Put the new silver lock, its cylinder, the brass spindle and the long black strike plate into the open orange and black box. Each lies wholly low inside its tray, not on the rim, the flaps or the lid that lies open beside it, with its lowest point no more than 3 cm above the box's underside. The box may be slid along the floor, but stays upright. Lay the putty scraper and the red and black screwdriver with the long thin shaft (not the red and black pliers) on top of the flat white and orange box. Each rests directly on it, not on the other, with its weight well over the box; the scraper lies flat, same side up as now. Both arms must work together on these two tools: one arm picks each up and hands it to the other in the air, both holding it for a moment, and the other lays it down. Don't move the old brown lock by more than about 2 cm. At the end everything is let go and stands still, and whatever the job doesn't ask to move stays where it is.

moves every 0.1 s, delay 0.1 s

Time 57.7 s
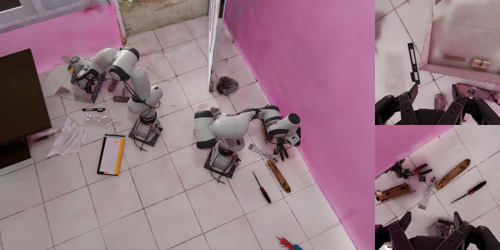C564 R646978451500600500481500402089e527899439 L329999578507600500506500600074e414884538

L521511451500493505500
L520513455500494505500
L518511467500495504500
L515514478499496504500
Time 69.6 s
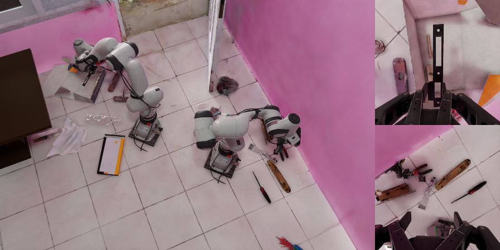C564 R646978451500600500481500402089e527899439 L321999621500600502406499533034e406894561

L494493508498491499490
L494493507498491499490
L495493506498491499490
L496492503497493499490
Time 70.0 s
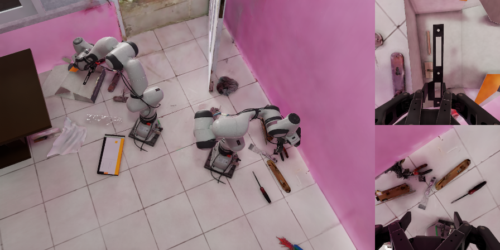C564 R646978451500600500481500402089e527899439 L320999624500600502404499528034e405896563

L497492501497495499490
L497492499498496499490
L497492497498496500490
L498492497498496500490
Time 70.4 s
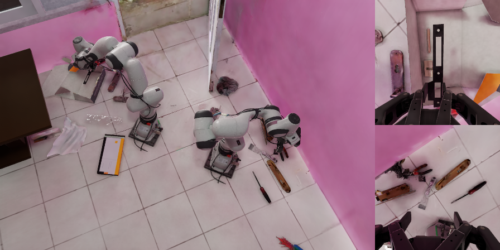C564 R646978451500600500481500402089e527899439 L320999625500600502403500526034e405896564

L498492496498496500490
L498492496498497500490
L497493496
L498495495
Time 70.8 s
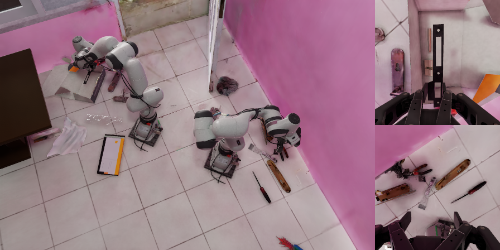C564 R646978451500600500481500402089e527899439 L320999625501600502403500523034e405896564

L499497496
L500499497
L501499498
L501499498
